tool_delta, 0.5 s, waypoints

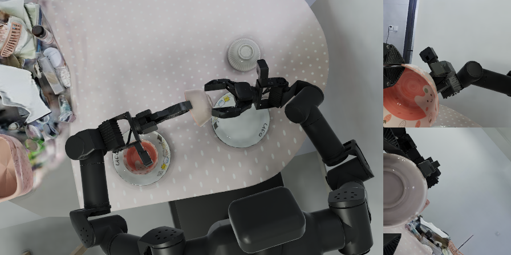R 32 1319 137, -98 -12 -13, -18 65 74, 108. L -12 1274 111, 93 4 37, 2 99 -15, 4. Camera 1540, 0 100 4, 100 0 0

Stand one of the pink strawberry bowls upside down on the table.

R493497508495504498500 L500500500500500500496
